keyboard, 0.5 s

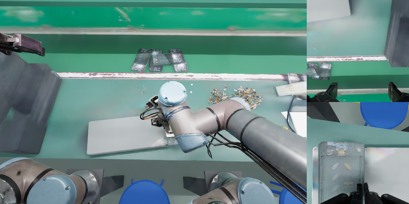R 54 685 198, 0 100 -1, -99 0 -12, 5. L -356 333 311, 0 88 47, -100 -2 4, 88. Camera 764, 0 91 42, 100 0 0

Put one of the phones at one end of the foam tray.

R> d1 f1 w2 x5
